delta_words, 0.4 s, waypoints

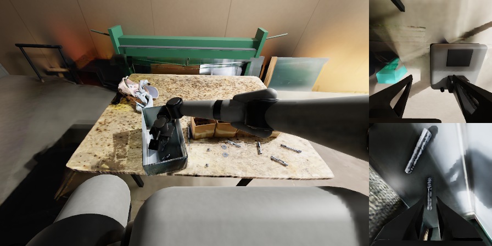R -99 533 390, 1 100 -1, -98 1 21, 24. L -174 905 103, 0 99 14, 100 0 1, 89. Base. Camera 564, 0 71 70, 100 0 0

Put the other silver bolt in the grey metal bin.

R right 10 up 92 away 1 cw 12 tipleft 2 open 1 L right 0 tipaway 0 close 1 B500500500
